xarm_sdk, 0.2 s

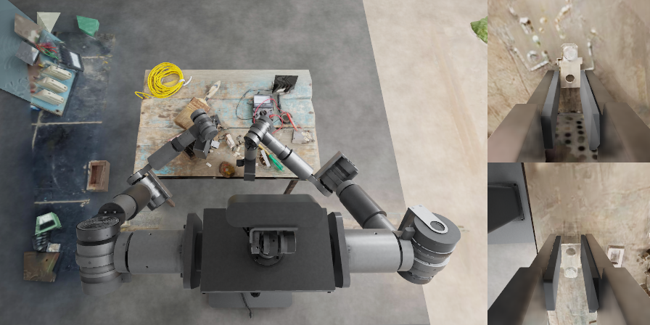R 367 16 24, 0 0 -100, 100 -5 0, 12. L 467 198 12, 0 -1 -100, -96 26 0, 12. Camera -43 55 1203, 35 -1 -94, 0 -100 1
right.set_servo_cartesian([367.2, 16.1, 24.2, -179.8, 0.0, 87.3])
right.set_gripper_position(129)
left.set_servo_cartesian([467.0, 197.9, 12.1, -179.9, -0.8, -105.2])
left.set_gripper_position(132)

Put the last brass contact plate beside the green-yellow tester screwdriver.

right.set_servo_cartesian([367.2, 16.1, 24.1, -179.8, 0.0, 87.3])
right.set_gripper_position(103)
left.set_servo_cartesian([467.0, 197.7, 14.9, -179.9, -0.8, -105.2])
left.set_gripper_position(121)
